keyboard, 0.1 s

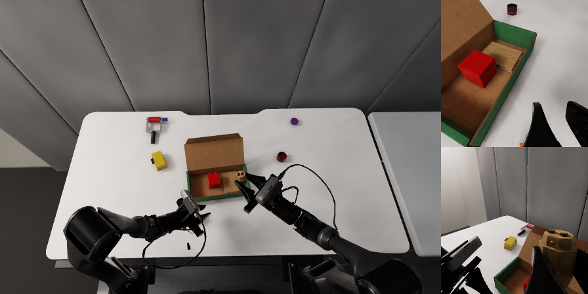R 72 756 309, -77 7 64, 64 6 76, 32. L -47 931 258, 70 58 41, 55 -8 -83, 27. Camera 1025, 1 87 49, 100 -1 0

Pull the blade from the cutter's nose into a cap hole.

R> x13 L> d13 r19 w5 i1 e2 l4 x1
